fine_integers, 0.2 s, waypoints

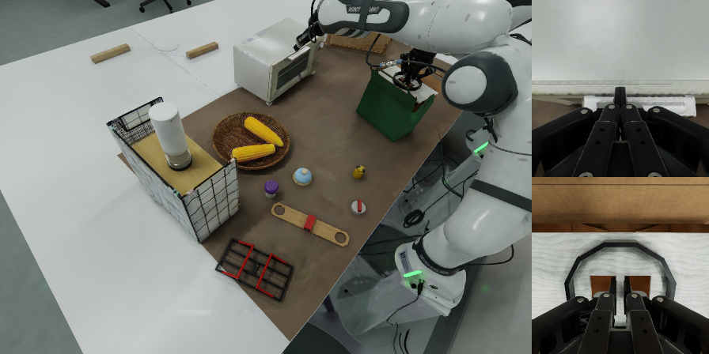R 399 -16 188, 0 0 -100, 97 -23 0, 9. L 792 145 212, 55 3 -84, 5 -100 0, 0. Camera 241 956 716, 35 -45 -82, -73 -68 6
39869,-1562,18837,-24629,-19459,40,872,79153,14462,21236,-29927,-710,-8909,0

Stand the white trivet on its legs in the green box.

40004,-1595,15102,-24631,-19511,73,0,79151,14456,21229,-29932,-711,-8907,0
